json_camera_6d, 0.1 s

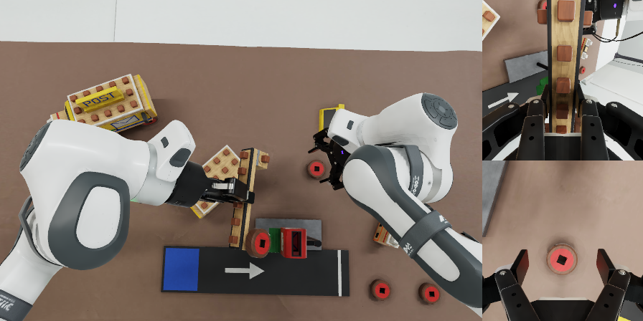R 195 15 795, -34 28 90, -32 -93 17, 78. L 3 71 589, 72 26 64, 69 -13 -72, 32. Camera 878, 2 -15 -99
{"right": {"position": [0.195, 0.015, 0.795], "rotation": [-0.885, 0.228, -0.406, -0.316, -0.934, 0.166], "gripper": 0.078}, "left": {"position": [0.003, 0.071, 0.589], "rotation": [0.103, -0.956, 0.276, 0.685, -0.133, -0.716], "gripper": 0.032}}

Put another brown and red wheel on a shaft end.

{"right": {"position": [0.213, 0.018, 0.811], "rotation": [-0.910, 0.224, -0.348, -0.290, -0.945, 0.150], "gripper": 0.078}, "left": {"position": [0.017, 0.059, 0.587], "rotation": [0.137, -0.952, 0.275, 0.634, -0.129, -0.762], "gripper": 0.000}}
